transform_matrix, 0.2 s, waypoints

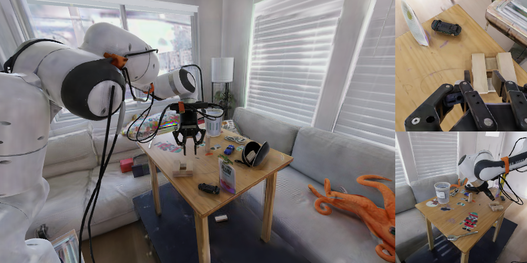R 506 -18 72, -44 -50 -75, -71 71 -5, 38. Camera 124 -454 402, 64 66 -39, 71 -71 -2
matrix: -0.553 -0.707 -0.441 0.506 -0.506 0.706 -0.496 -0.018 0.662 -0.051 -0.748 0.072; gripper: 0.038

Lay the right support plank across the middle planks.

matrix: -0.718 -0.599 -0.354 0.518 -0.457 0.789 -0.410 -0.009 0.525 -0.133 -0.840 0.080
